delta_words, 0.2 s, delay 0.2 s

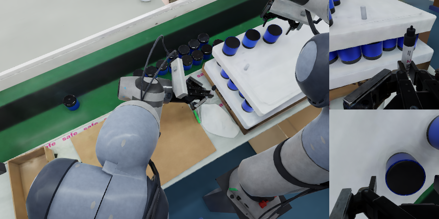R 436 720 655, 0 100 0, -90 0 44, 88. L 171 792 404, 93 35 11, 12 -1 -99, 13. Camera 970, 0 92 40, 100 0 0

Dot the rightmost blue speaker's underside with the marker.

R left 1 down 17 near 6 tipaway 0 close 1 L close 13
